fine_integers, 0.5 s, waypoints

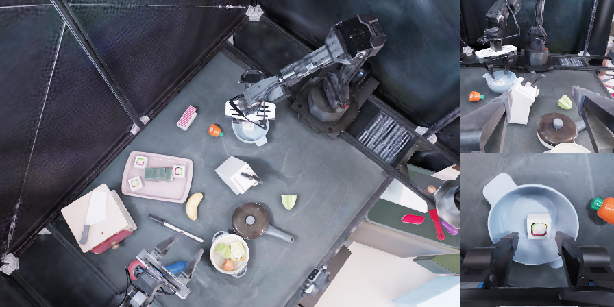R 150 -235 65, 5 -7 -100, 80 60 0, 46. L 7 173 281, 2 -100 -1, -100 -2 9, 59. Camera -121 151 1301, 19 -21 -96, -75 -66 -1
14968,-23500,6547,13741,27454,-588,4589,720,17314,28133,12691,-11372,11580,5860

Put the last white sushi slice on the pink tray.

15115,-23495,1969,13808,27442,-581,4638,725,17312,28141,12690,-11352,11588,5860
